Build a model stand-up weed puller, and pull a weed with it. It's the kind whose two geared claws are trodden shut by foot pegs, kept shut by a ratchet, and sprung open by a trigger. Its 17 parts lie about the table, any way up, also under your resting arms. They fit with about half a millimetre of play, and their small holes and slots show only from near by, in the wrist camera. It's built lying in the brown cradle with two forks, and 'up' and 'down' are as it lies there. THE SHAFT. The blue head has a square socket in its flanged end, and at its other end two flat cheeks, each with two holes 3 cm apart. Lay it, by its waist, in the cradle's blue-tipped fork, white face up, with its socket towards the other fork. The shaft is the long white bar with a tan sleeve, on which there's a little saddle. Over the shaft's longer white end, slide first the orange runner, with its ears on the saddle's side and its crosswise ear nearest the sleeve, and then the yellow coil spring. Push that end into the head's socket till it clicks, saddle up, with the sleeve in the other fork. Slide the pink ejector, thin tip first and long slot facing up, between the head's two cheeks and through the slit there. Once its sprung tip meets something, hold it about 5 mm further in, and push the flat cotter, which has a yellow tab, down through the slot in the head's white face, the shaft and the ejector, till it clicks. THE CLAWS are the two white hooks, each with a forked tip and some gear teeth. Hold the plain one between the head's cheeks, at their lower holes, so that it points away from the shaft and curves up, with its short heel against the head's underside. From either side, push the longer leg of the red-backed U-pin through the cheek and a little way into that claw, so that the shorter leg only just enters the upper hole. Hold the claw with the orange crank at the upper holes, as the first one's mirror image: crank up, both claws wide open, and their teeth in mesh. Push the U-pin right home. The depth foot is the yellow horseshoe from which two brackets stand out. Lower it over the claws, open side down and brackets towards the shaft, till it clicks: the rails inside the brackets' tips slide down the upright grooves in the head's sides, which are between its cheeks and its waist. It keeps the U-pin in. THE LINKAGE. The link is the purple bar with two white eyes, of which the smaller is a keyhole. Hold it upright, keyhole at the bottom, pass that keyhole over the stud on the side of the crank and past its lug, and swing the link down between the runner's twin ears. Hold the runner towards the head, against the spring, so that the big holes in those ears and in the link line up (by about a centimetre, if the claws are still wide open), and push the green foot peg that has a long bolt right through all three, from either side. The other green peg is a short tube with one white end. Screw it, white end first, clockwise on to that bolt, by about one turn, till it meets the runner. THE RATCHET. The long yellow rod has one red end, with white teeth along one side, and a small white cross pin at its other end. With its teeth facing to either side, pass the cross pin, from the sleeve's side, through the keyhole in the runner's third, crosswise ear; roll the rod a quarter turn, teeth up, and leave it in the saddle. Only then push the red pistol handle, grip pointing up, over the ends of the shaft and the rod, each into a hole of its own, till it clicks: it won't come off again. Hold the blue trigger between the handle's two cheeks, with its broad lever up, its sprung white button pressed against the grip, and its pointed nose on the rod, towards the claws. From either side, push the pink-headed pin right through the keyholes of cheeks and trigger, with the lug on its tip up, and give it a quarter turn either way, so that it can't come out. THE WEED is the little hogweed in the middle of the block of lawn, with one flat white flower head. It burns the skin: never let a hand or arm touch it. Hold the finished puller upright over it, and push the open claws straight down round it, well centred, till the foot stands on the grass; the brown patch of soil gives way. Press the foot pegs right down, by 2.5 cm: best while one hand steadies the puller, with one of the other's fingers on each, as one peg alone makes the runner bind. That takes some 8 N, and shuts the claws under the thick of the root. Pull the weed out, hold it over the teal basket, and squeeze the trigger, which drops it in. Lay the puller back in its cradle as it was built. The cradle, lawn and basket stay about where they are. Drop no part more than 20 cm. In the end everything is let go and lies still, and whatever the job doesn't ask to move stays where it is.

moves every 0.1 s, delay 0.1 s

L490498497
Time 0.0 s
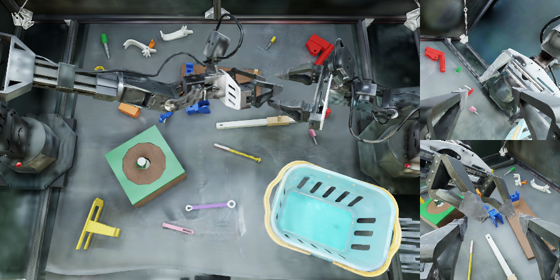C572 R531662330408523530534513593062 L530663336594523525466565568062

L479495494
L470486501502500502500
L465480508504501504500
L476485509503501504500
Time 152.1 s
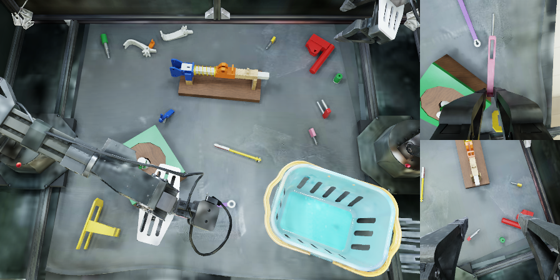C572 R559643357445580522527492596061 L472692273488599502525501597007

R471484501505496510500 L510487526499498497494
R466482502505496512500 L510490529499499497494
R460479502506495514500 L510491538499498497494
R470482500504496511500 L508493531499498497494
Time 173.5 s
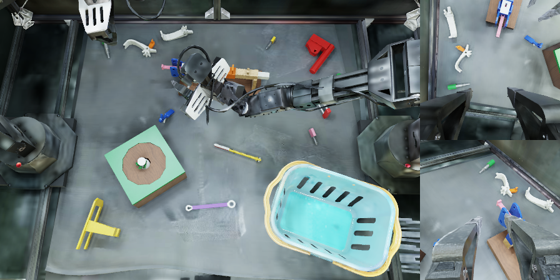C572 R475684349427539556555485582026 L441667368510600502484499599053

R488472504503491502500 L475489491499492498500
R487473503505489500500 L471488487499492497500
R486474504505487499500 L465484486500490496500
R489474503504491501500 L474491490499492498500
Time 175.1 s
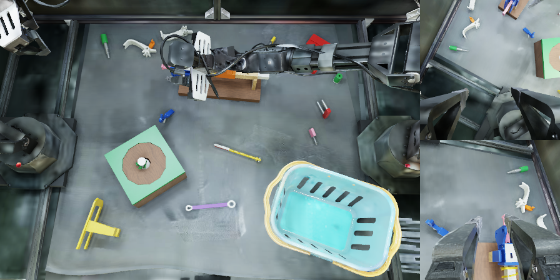C572 R470684352419554524507468594026 L412650353522597513455498589061

R506478530512489495500 L500506500
R511483529510488492500 L500506500
R515488523509486489500 L500506500
R517490521509485488500 L500506500
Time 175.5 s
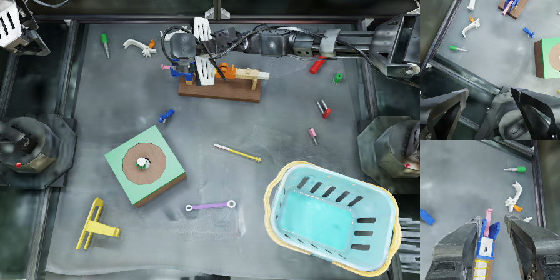C572 R473683360422560519489457590026 L412650353522597513455499589061

R522491522508485488500 L500506500
R525491524508486487500 L500506500
R529491526507487487500 L500506500
R531491526507488486500 L500505500
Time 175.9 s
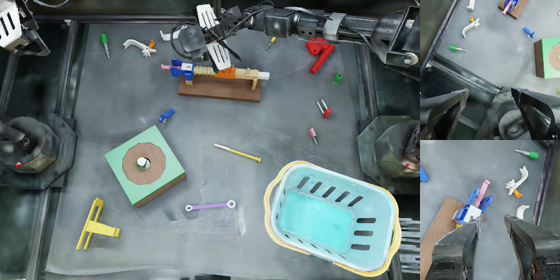C572 R482686367432573511465455582026 L412650353522597512455499589061

R522489519505492491500 L500504500
R523488519505493492500 L500502501
R526489519505492490500
R525488519505493491500
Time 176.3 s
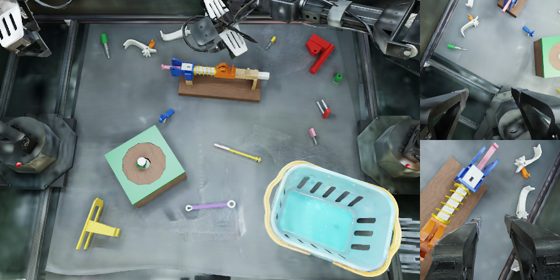C572 R492688373444583507448458575026 L412652353521597511455500589061

R529488522504494490500
R531487521504494489500
R532487522504495489500
R533486521504495490500
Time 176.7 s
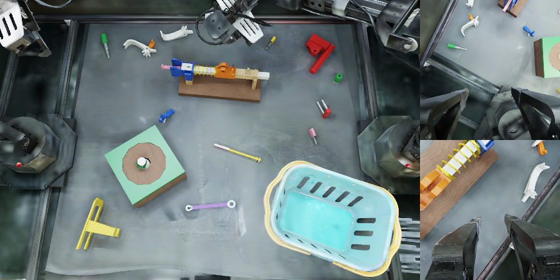C572 R503689380457590506436465569026 L412652353521597511454500589061

R535486521503495489500
R537485521503495489500
R524485515502497493500
R524484515502498493500
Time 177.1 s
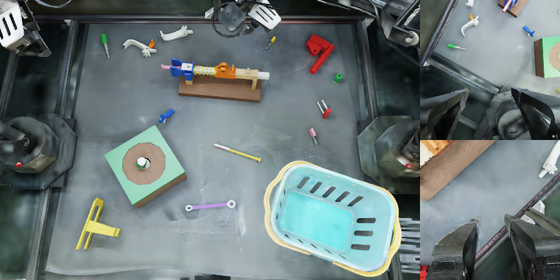C572 R515689386471596505428475564026 L412652353521597511454500589061

R529483515502497491500
R536483517502497489500
R528484515502498493500
R528487514501498493500
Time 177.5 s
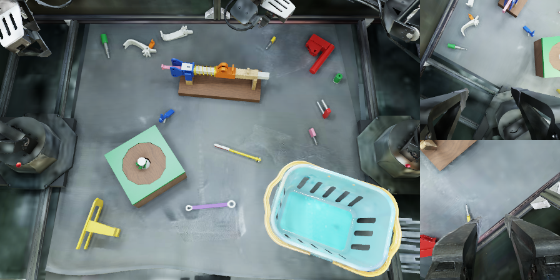C572 R525687390484599503423485562026 L412652353521597511454500589061

R532489514501498491500
R538490515501498489500
R527489512502499493500
R513503507502500497500
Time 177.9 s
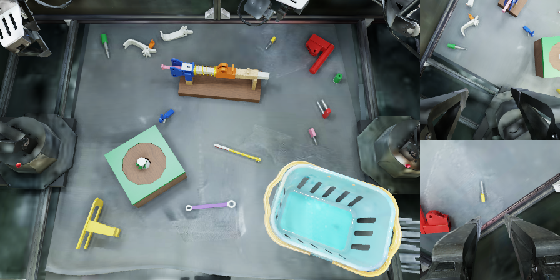C572 R537688394496600502420496560026 L412652353521597511454500589061

R504516503
R504522501
R504520501501499500500
R503509501
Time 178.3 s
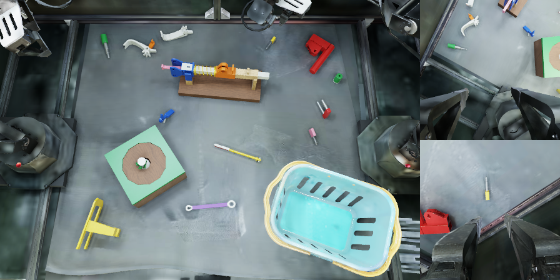C572 R539695395498600502420497560026 L412652353521597511454500589061

R502507501
R502506501
R502506501
R502504501
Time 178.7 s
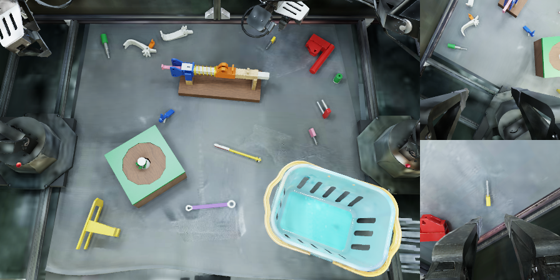C572 R539701395499600502420498560026 L412652353521597511454500589061

R502502501
R502501501
R502501501
R502501501
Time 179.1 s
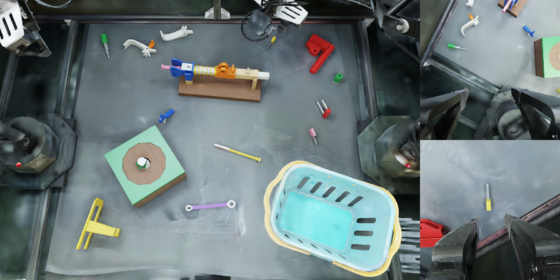C572 R539704395499600502420498560026 L412652353521597511454500589061

R501499501
R501495501
R502493501
R501492501
